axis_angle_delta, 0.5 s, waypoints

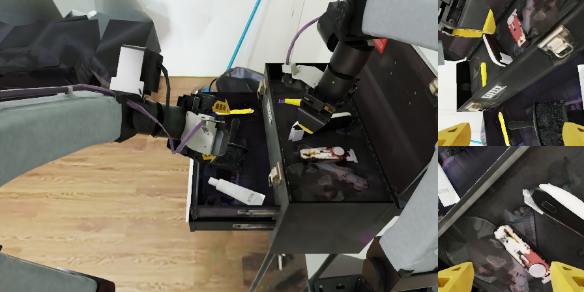R 330 -202 113, 2 12 -99, 68 -73 -7, 56. L 286 8 150, 20 -83 -52, -63 30 -71, 65. Camera -79 45 563, 62 -6 -78, -10 -100 0

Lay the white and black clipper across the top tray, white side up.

right position: 1.4 -1.5 -1.4; rotation: -0.38 0.07 -0.92 28.3; gripper: 5.6
left position: 0.0 0.0 0.0; rotation: -0.89 -0.32 0.33 0.2; gripper: 6.6
